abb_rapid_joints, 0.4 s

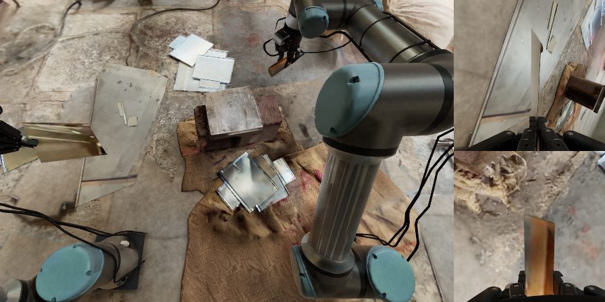R joints 90 -47 64 -107 -90 52, 762 -229 112, 0 0 -100, 78 63 0, 34. L joints 132 -68 96 -76 -128 212, 351 641 170, 2 -81 -58, 41 -52 75, 5. Camera 80 2 776, 38 1 -93, 1 -100 -1
T_ROB_R: MoveAbsJ [90.4,-47.3,64.0,-106.6,-89.9,51.8], vmax, fine, tool0;
T_ROB_R: g_MoveTo 34.2;
T_ROB_L: MoveAbsJ [131.6,-67.8,95.9,-76.3,-128.3,212.4], vmax, fine, tool0;
T_ROB_L: g_MoveTo 4.5;

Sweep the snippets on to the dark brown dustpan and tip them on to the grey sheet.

T_ROB_R: g_MoveTo 0.0;
T_ROB_L: MoveAbsJ [122.8,-57.3,78.2,-67.8,-122.2,215.8], vmax, fine, tool0;
T_ROB_L: g_MoveTo 0.0;
